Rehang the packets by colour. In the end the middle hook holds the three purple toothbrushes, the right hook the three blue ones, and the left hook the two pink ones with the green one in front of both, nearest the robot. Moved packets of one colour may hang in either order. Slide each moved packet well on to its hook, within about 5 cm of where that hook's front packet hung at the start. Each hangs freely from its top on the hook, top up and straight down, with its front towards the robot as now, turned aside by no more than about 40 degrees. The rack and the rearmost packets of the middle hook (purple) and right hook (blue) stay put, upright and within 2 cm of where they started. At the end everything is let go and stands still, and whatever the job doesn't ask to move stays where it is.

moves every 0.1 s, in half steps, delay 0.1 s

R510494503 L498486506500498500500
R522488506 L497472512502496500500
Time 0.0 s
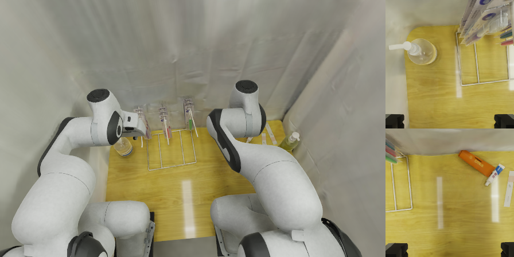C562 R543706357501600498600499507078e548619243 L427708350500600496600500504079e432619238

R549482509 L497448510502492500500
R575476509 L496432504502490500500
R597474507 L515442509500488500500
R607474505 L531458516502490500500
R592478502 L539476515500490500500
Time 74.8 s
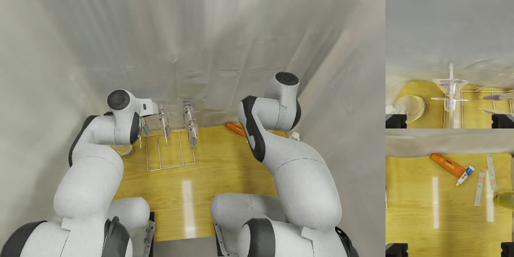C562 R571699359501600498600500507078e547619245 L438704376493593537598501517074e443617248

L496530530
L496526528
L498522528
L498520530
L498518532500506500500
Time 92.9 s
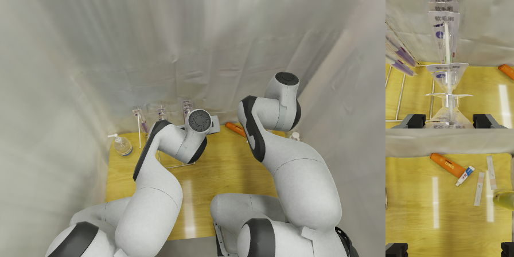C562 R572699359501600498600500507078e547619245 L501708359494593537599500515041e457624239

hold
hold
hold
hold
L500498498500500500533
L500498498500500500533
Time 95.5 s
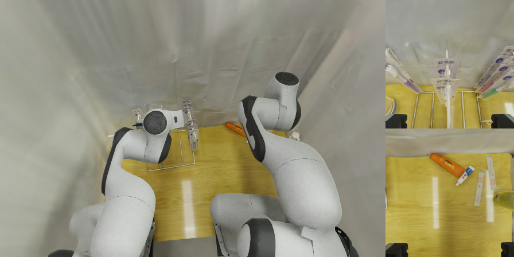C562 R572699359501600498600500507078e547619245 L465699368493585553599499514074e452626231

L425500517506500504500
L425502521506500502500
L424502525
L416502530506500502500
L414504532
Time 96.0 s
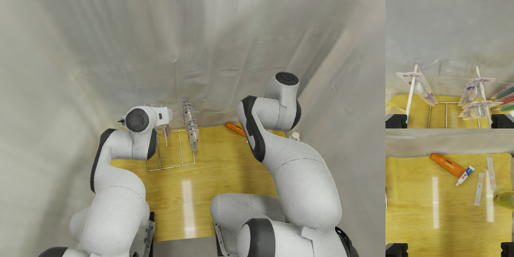C562 R572699359501600498600500507078e547619245 L450698373492582556599500514074e451623235

L418506530506498500500
L440516526
L457524521
L476536526
L486542529
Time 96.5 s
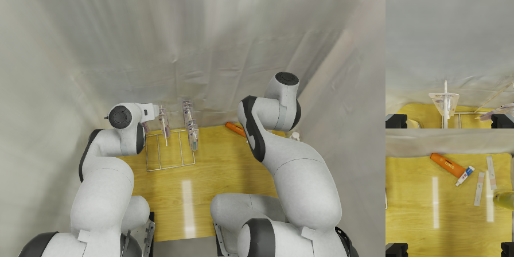C562 R572699359501600498600500507078e547619245 L439700378491581558599500515074e448619244

L492534525
L494532526
L498526526
L500520526
L502516524
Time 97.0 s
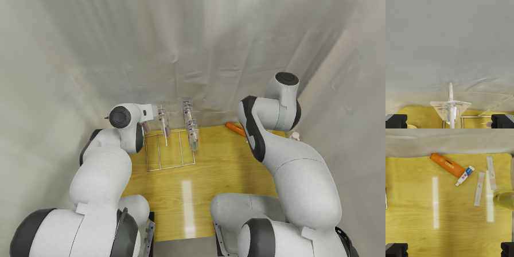C562 R572699359501600498600500507078e547619245 L437706382492581558599500515074e447616253

L502514524
L501510520
L501508518
L501508516
L501506514
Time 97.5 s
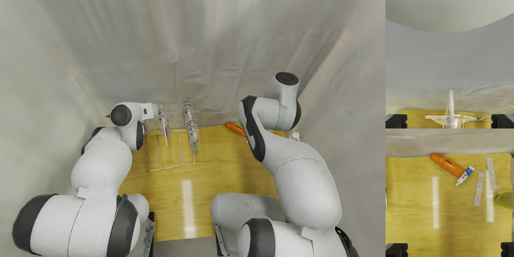C562 R572699359501600498600500507078e547619245 L436708385492581558599500514074e446615259

L501504514
L501502512
L503500510
L502500506
L504498504
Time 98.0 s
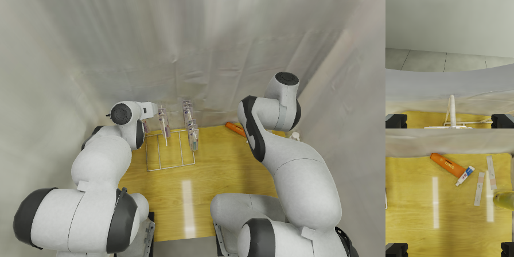C562 R572699359501600498600500507078e547619245 L436709387492581558599500514074e446615262

L504498502
L504498502
L504498502
hold
hold
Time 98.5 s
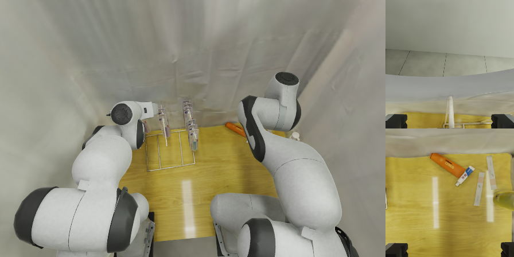C562 R572699359501600498600500507078e547619245 L436709387492581558599500514074e446615262

hold
hold
L500500500500500500495
L500500500500500500495
L500500500500500500495
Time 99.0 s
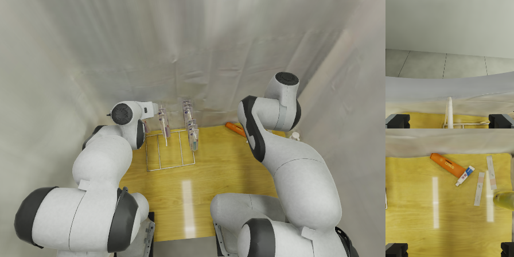C562 R572699359501600498600500507078e547619245 L436709387492581558599500514065e446615262

L500500500500500500495
L500500500500500500495
L500500500500500500495
L500500500500500500495
L500500500500500500495
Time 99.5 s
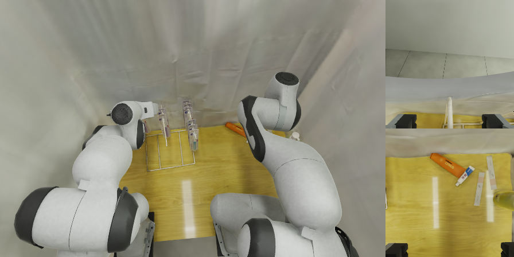C562 R572699359501600498600500507078e547619245 L436709387492581558599500514046e446615262

L500500500500500500495
L500500500500500500495
L500500500500500500495
L500500500500500500495
L500500500500500500495
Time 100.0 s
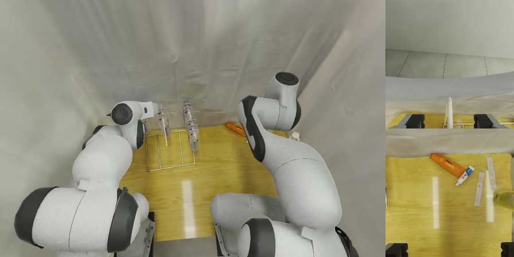C562 R572699359501600498600500507078e547619245 L436709387492581558599500514041e446615262

L500500500500500500495
L500500500500500500495
L500500500500500500495
L497500492500500500507
L495500486
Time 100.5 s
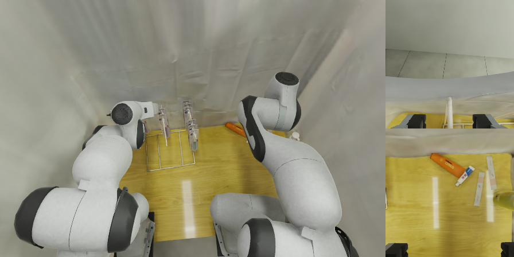C562 R572699359501600498600500507078e547619245 L436709387492581558599500514041e446615262

L498500476
L500498464
L503498456
L505498450
L504498448
